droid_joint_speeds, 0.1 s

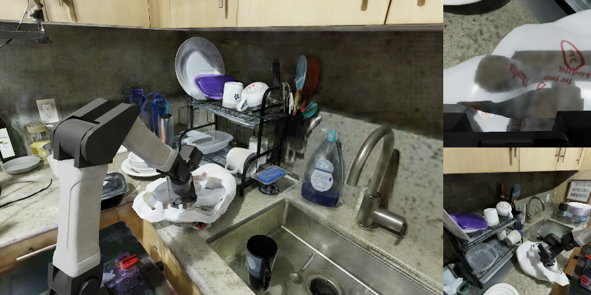R joints 19 106 58 -8 -22 -36, 372 173 27, 37 53 -76, 87 -48 8, 32. Camera -9 -403 553, 63 66 -41, 73 -68 3

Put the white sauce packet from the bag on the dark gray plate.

[0.00, 0.01, 0.01, 0.02, 0.02, 0.01, 0.58]
